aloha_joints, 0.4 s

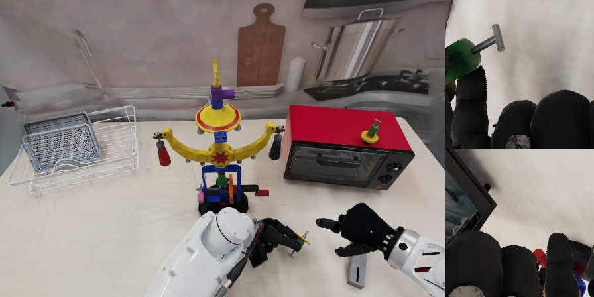R joints -119 -29 84 -104 -80 -11 -23, 365 -275 89, 7 29 -95, -89 -41 -20, 55, tips -26 -119 198, -17 -195 196, -4 -127 90, 6 -125 86, 10 -127 69. L joints 78 -95 -55 -73 30 28 -34, 354 -185 57, -41 -91 -8, 50 -14 -85, 14, tips -18 147 187, -15 162 177, -11 134 94, -1 132 80, 10 126 67. Camera 95 -10 697, 69 2 -72, 0 -100 -3
[1.367, -1.666, -0.967, -1.278, 0.524, 0.485, -0.591, 0.15, -0.018, 0.147, 0.187, -0.015, 0.162, 0.177, -0.011, 0.134, 0.094, -0.001, 0.132, 0.080, 0.010, 0.126, 0.067, -2.071, -0.509, 1.471, -1.808, -1.390, -0.199, -0.404, 0.62, -0.026, -0.119, 0.198, -0.017, -0.195, 0.196, -0.004, -0.127, 0.090, 0.006, -0.125, 0.086, 0.010, -0.127, 0.069]

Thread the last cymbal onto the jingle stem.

[1.367, -1.666, -0.967, -1.278, 0.524, 0.485, -0.591, 0.00, -0.018, 0.147, 0.187, -0.015, 0.162, 0.177, -0.011, 0.134, 0.094, -0.001, 0.132, 0.079, 0.010, 0.126, 0.067, -2.179, -0.560, 1.549, -1.963, -1.322, -0.039, -0.052, 0.63, -0.026, -0.119, 0.198, -0.016, -0.195, 0.196, -0.004, -0.127, 0.090, 0.006, -0.125, 0.086, 0.010, -0.127, 0.069]
